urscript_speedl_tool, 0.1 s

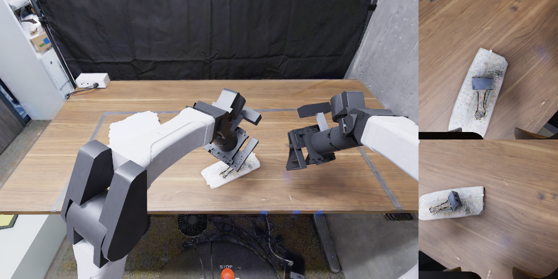R 256 516 388, -38 81 44, 89 20 40, 72. L 50 527 407, 35 86 38, 74 0 -67, 73. Camera 633, -1 72 69, 100 1 0

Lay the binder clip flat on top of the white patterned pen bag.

speedl(in_tool([0.000, 0.000, 0.000, 0.00, 0.00, 0.00]), a=5) # right
rq_move(6) # right
speedl(in_tool([-0.007, -0.001, 0.003, 0.00, 0.00, 0.00]), a=5) # left
rq_move(0) # left
